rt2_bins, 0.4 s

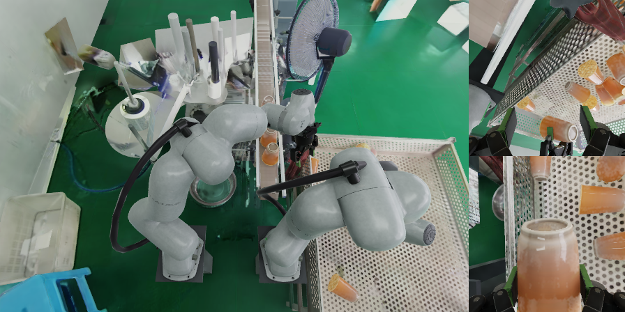R 119 -532 64, 41 28 -87, -6 -94 -33, 73. L 338 -329 158, -36 -20 -91, 61 -79 -7, 83. Camera -162 -27 1178, 45 1 -89, 1 -100 -1

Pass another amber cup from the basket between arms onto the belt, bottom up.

0 159 136 157 105 98 175 140 110 96 140 109 149 118 13
